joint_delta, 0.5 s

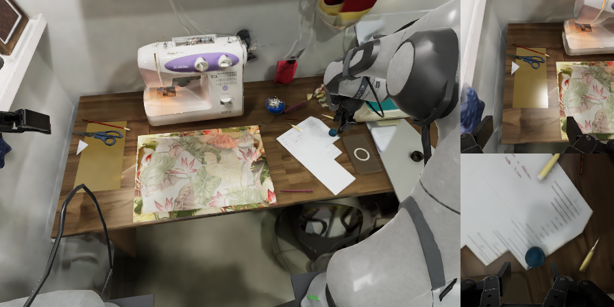R joints -10 25 -9 -119 6 143 -105, 551 -496 61, -1 0 -100, 99 -15 -1, 53. L joints 4 -63 6 -161 0 126 8, 352 354 392, 48 -2 -88, -2 -100 1, 88. Camera -18 6 817, 54 -9 -84, -13 -99 3

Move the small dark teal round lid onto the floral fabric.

R496541506507509539496499
